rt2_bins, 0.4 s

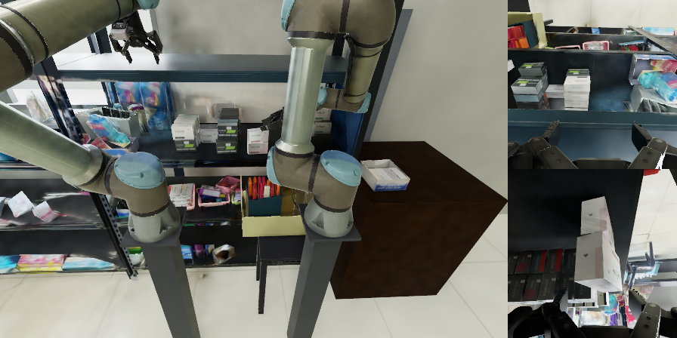R 475 -96 256, 16 85 -50, -98 19 2, 75. L 366 334 541, 47 -1 -88, 0 100 -1, 88. Camera -565 3 697, 84 -5 -54, -5 -100 2

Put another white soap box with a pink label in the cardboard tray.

0 126 141 117 128 128 129 152 128 128 128 128 128 128 0
